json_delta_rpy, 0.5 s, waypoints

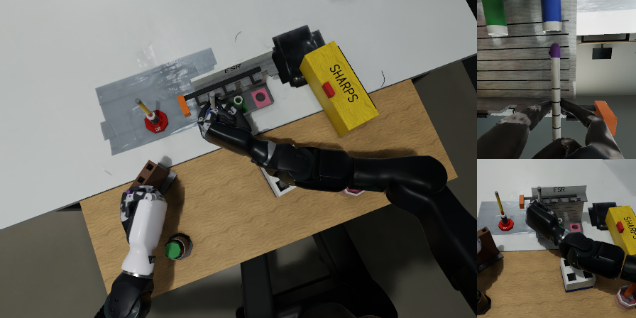R 578 103 148, 100 -1 -10, 1 100 3, 9, tips 5 103 174, 7 133 189, -8 97 125, -27 96 127, -46 99 126. L 444 317 159, 74 39 -55, 47 -88 0, 10, tips 36 103 156, 39 139 164, 38 104 105, 57 107 99, 74 111 95. Camera 339 122 841, 15 -5 -99, -30 -95 0

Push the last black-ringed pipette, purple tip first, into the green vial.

{"right": {"position": {"x": 5.4, "y": -0.4, "z": -24.0}, "rotation": {"roll": -0.9, "pitch": 6.1, "yaw": -0.4}, "grip": 0.00, "thumb": {"thumb_x": 0.0, "thumb_y": -0.3, "thumb_z": 0.2}, "index": {"index_x": 0.0, "index_y": 0.2, "index_z": 0.1}}, "left": {"grip": 0.00}}
